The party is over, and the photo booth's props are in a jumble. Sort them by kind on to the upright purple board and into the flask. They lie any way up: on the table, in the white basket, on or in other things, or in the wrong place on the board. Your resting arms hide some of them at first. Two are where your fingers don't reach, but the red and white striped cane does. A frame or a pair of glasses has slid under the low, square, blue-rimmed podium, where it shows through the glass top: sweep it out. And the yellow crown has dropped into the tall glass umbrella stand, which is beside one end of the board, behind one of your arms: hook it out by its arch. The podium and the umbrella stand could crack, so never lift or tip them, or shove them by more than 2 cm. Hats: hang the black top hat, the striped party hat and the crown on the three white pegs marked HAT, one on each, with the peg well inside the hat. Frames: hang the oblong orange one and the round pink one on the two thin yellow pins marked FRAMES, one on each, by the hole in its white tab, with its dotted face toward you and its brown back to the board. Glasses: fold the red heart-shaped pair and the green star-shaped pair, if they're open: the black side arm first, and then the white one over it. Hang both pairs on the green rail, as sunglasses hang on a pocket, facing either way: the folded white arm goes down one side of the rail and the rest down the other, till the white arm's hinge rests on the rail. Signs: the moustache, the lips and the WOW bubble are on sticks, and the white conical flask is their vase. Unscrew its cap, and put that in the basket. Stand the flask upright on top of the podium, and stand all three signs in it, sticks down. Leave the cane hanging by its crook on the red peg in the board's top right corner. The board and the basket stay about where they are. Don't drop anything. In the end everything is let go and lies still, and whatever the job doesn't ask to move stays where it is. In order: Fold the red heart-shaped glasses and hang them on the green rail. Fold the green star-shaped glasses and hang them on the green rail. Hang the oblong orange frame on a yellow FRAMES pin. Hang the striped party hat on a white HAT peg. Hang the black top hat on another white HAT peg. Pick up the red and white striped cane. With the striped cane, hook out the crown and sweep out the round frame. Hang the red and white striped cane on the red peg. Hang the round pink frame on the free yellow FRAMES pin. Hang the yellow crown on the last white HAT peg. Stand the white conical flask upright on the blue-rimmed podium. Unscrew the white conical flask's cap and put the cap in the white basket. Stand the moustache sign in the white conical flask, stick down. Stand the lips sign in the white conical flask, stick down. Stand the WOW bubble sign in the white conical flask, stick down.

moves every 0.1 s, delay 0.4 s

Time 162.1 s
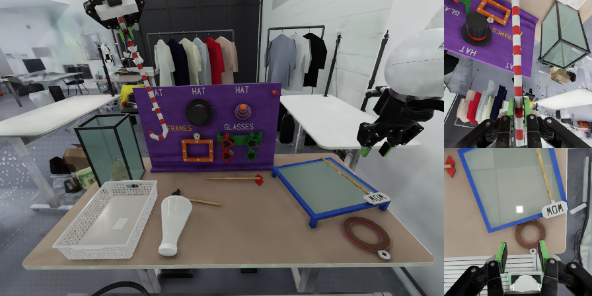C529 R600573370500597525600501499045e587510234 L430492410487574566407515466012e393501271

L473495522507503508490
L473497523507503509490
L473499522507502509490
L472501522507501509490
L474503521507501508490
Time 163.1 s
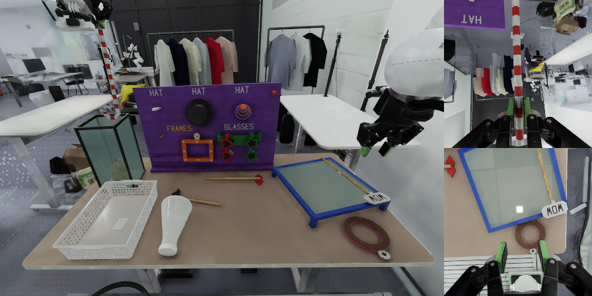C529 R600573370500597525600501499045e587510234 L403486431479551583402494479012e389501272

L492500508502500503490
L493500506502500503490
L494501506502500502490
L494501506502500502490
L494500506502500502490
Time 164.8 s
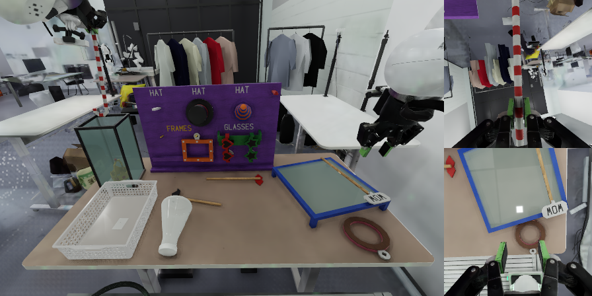C529 R600573370500597525600501499045e587510234 L394492439476542588403487480012e388501273

L498528499501500497490
L498531500
L499530500501500497490
L498526500501500497490
L499528500
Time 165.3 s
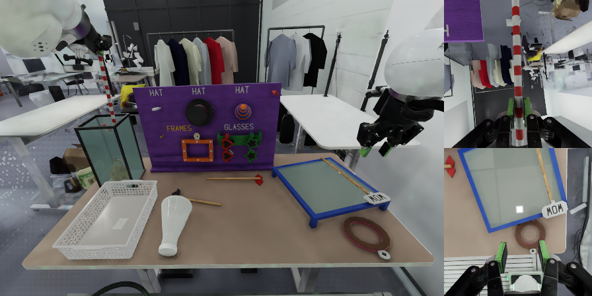C529 R600573370500597525600501499045e587510234 L393508439478541588402492479012e388501270

L498516500501500499490
L500511500
L500512500501500499490
L499516500
L498512501500500499490
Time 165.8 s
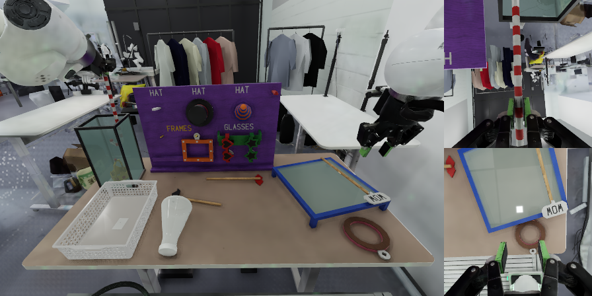C529 R600573370500597525600501499045e587510234 L392522439480541589402496480012e388501270

L499507501
L501507501500500499490
L499507501
L499508501
L499507501
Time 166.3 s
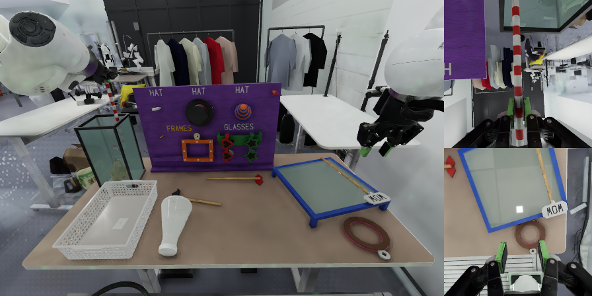C529 R600573370500597525600501499045e587510234 L392527439481541589402498480012e389501271

L500505500
hold
hold
hold
hold
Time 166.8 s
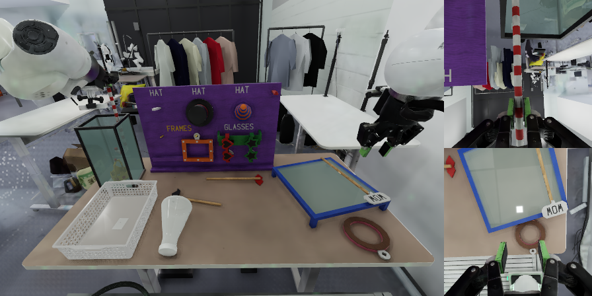C529 R600573370500597525600501499045e587510234 L392531439481542589402499480012e389501271

L501507501501500499490
L502515502
L502521502
L500519502
L500517500
L500518500
L500519500
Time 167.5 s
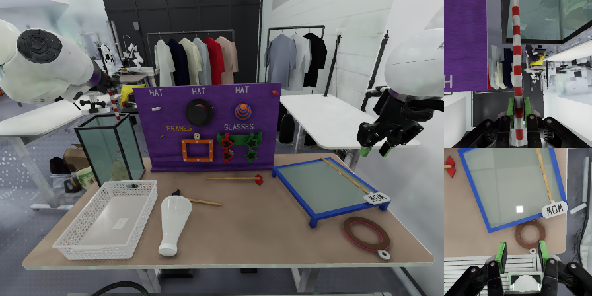C529 R600573370500597525600501499045e587510234 L392536440481541589402500480012e390501272

L500518501
L500519501
L501518501
L500510501
hold
